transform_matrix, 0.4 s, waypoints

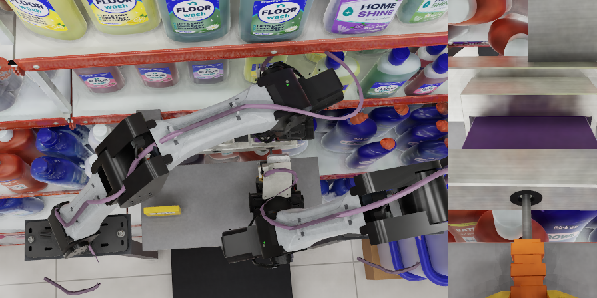R 90 -85 36, 74 -4 -68, 1 -100 7, 16. L 174 -82 102, 8 1 -100, -1 -100 -1, 91. Camera -84 22 1116, 22 -1 -98, -6 -100 0
right matrix: 0.676 0.007 0.736 0.090 0.057 -0.997 -0.042 -0.085 0.734 0.071 -0.675 0.036; gripper: 0.016
left matrix: 0.997 -0.007 0.082 0.174 -0.008 -1.000 0.007 -0.082 0.082 -0.008 -0.997 0.102; gripper: 0.091

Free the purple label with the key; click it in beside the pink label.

right matrix: 0.656 -0.013 0.755 0.097 0.042 -0.998 -0.054 -0.085 0.753 0.067 -0.654 0.037; gripper: 0.000
left matrix: 0.997 -0.001 0.081 0.170 -0.002 -1.000 0.012 -0.083 0.081 -0.013 -0.997 0.094; gripper: 0.092
